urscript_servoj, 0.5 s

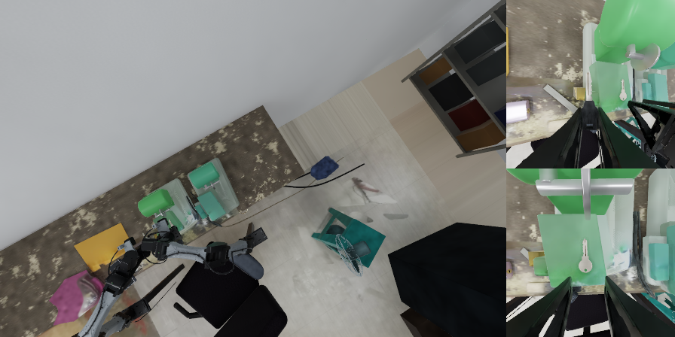R joints 54 115 106 -68 17 53, 293 -76 156, 35 0 -94, -1 -100 0, 46. L joints -52 101 87 -44 -9 -55, 298 61 185, 45 -32 -83, 0 -93 36, 23. Camera 209 -545 1419, 12 -7 -99, -51 -86 0
servoj([0.9442, 2.0105, 1.8503, -1.1925, 0.2901, 0.9233]) # right
rq_move(137) # right
servoj([-0.9107, 1.7627, 1.5266, -0.7709, -0.1634, -0.9522]) # left
rq_move(195) # left

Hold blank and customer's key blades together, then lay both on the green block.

servoj([0.8698, 1.6959, 1.5380, -1.0952, 0.2003, 0.8566]) # right
rq_move(135) # right
servoj([-0.9230, 1.7908, 1.5682, -0.8017, -0.1814, -0.9567]) # left
rq_move(255) # left
